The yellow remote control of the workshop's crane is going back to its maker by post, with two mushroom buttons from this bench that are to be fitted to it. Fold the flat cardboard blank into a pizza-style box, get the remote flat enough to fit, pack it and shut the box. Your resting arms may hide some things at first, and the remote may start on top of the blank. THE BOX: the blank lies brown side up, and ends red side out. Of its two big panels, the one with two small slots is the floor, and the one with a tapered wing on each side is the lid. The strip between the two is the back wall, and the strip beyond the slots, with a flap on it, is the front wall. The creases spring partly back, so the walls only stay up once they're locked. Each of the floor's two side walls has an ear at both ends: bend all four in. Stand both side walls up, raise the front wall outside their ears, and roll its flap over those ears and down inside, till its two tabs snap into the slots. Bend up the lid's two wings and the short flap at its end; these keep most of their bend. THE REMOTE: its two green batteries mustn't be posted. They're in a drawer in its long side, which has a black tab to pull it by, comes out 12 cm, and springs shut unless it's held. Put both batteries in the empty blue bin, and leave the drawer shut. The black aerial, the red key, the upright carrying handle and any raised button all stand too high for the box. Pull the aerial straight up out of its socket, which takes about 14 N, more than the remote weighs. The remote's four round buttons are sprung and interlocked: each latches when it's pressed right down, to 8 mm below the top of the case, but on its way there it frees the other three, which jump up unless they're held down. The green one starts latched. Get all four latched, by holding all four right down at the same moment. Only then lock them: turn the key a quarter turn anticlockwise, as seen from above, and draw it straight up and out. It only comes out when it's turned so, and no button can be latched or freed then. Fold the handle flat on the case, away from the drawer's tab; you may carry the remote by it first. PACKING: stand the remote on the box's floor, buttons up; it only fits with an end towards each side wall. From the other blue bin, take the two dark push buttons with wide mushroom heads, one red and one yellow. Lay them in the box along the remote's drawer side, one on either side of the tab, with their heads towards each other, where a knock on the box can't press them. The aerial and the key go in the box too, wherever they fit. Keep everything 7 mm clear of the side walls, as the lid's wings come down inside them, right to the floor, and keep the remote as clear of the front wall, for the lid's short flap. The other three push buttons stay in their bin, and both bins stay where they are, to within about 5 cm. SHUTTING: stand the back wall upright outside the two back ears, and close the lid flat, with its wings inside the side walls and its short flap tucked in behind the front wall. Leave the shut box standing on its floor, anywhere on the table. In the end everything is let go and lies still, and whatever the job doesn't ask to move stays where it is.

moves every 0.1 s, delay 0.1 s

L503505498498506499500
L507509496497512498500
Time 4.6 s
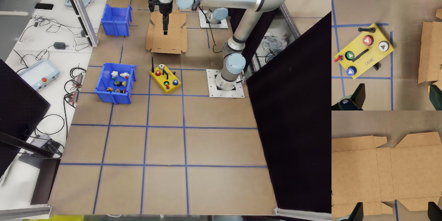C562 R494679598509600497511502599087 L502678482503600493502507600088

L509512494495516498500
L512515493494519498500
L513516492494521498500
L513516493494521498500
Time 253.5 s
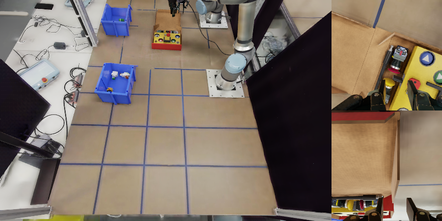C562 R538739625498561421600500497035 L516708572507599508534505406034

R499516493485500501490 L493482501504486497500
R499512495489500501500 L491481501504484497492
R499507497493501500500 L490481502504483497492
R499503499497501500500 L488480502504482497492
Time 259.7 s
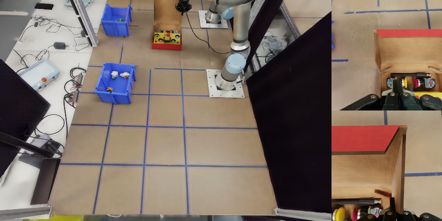C562 R536715583502593536600500496004 L489680574501592540600500497001

R499502480517500499496
R499504480517500499496
R499505479518499499496
R499506479519499500496
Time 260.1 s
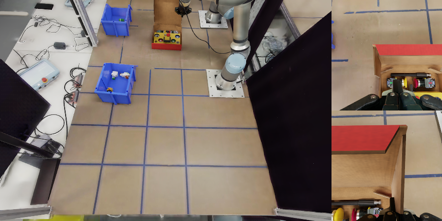C562 R536716578503587549600499496004 L489680574501592540600500497001

R499505481517499500496
R499507482518500500496 L502503503
R499508482518500500496 L503506507
R499509481520500499496 L504509510
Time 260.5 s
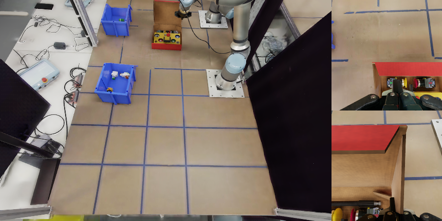C562 R536717574503580560600500496004 L489680574501591540600500497001

R499508485516500499496 L504509509
R499506489511499500496 L504512511
R500503494507499500496 L505513513
R500502497504499500496 L504513513
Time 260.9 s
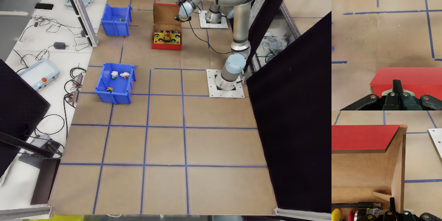C562 R536719570503571570600500496004 L490682576501591540600500497001

L505516510499500499500
L504519508497500499500
L505522505496500500500
L505525504495500500500
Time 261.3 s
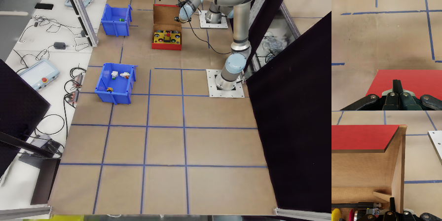C562 R536719570503569572600500497004 L491685578501592540600500497001

L505526503494499500500
L504522502495499500500
L504521499496500500500
L504520496
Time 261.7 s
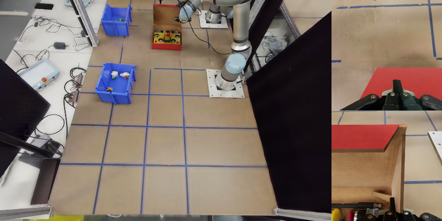C562 R536719570503569572600500497004 L492691579501594535600500497001

R500499500499501500518 L503516496
R500499500499501500518 L502512497
R500499500499501500518 L501507498
R500500500500500500518 L500504499
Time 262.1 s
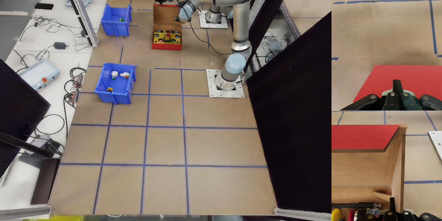C562 R536719570503569572600500497007 L493694578501594534600500497001

R500500500500500500510 L500502499
hold
hold
hold
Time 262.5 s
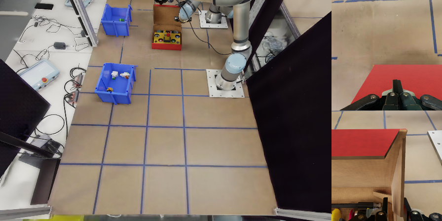C562 R536719570503569572600500496021 L493695578501594534600500497001

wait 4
R500502494
R500504488
R500505483
R501506479
R501507477
R501507479
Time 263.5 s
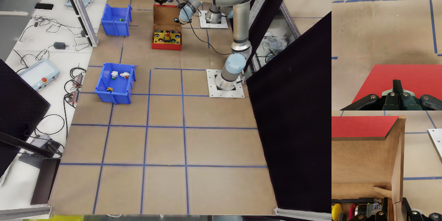C562 R536720565503569572600500497021 L493695578501594534600500497001

R507504484499500500490
R513502489498500500490
R518500493497500500490
R522499496496500500490
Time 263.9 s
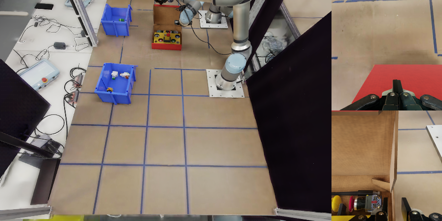C562 R537721562503570572600500497018 L493695578501594534600500497001

R524498497496500500500
R525497498495500500500
R525497498495500500500
R524497498496501500500
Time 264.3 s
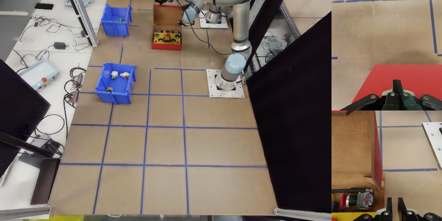C562 R542721561502572569600500497011 L493695578501594534600500497001

R524498501495501500488
R523499504494501501488
R523500506492500501488
R523501508491500501490
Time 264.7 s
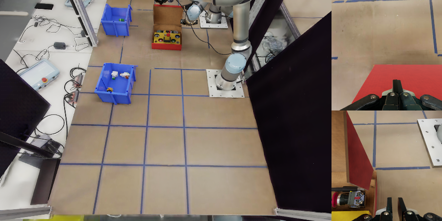C562 R548720561503575566600500496008 L493695578501594534600500497001

R523502509491500500495
R524502510491500500500
R523502510491500500500
R519501509492500500500
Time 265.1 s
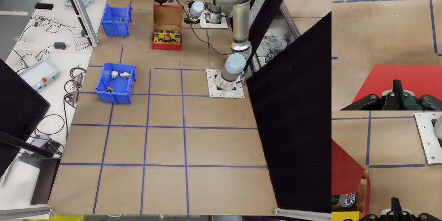C562 R553721563502579561600500497000 L493695578501594534600500497001

R514503512491500500500
R510505515490500500500
R506506518488500500500
R504507521487500501500
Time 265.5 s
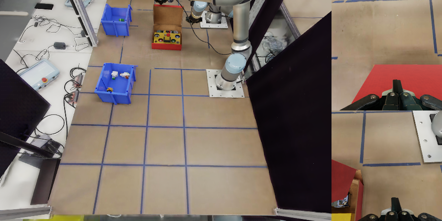C562 R557721566502584554600500497000 L493695578501594534600500497001

R503507521486500501500
R502508522486500501500
R502508522486500501500
R502508523486501500500
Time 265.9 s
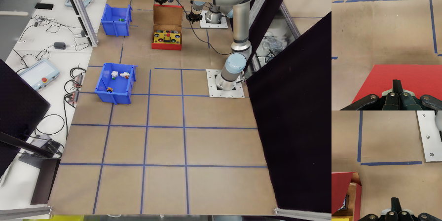C562 R558723571501589545600500497000 L493695578501594534600500497001

R502508523486501500500
R502508522486500500500
R502508522486500501500
R502508522486500501500
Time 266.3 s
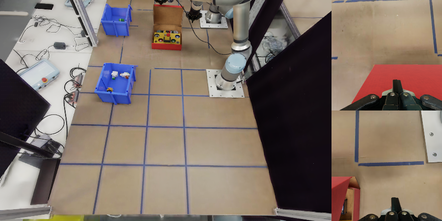C562 R558725576502594534600500496000 L493695578501594534600500497001

R502508522486500501500
R502508522486500501500
R502508522487500501500
R502508522486500501500
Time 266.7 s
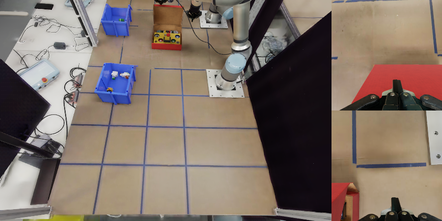C562 R558726581501597523600500497000 L493695578501594534600500497001

R502508522486500501500
R502508522486500500500
R502508522486500500500
R502508521486500501500
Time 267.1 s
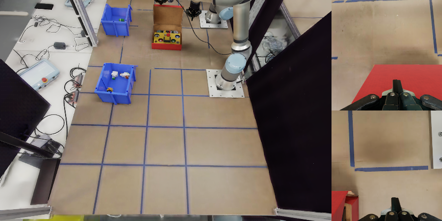C562 R559728587501599512600500497000 L493695578501594534600500497001

R497509518487500501500
R493511515488500501500
R488512513488500501500
R485513511488500501500
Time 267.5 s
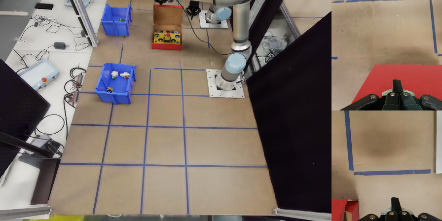C562 R558730591500600501600500497000 L493695578501594534600500497001

R483513510488500501500
R483513510489500500500
R483513510489500500500
R483514510489501500500
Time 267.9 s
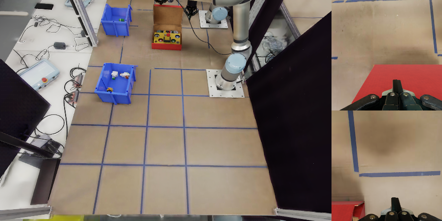C562 R554733594500600492600500497000 L493695578501594534600500497001

R483514509489501500500
R482514509489501501500
R482514509488500501500
R482513509489500501500
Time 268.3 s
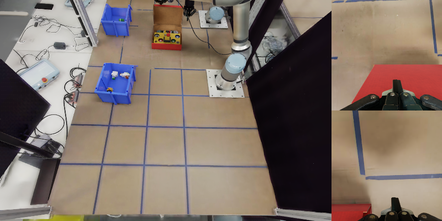C562 R550736596500599483600500496000 L493695578501594534600500497001

R481512507489500501500
R480511504490500501500
R479510501490500500500
R478509500490500500500
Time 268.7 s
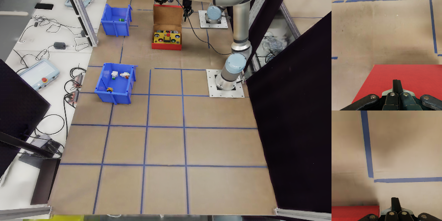C562 R545740598499596473600500497000 L493695578501594534600500497001

R476508499490500500500
R476508499490500501500
R476508499491500501500
R476508499491500501500
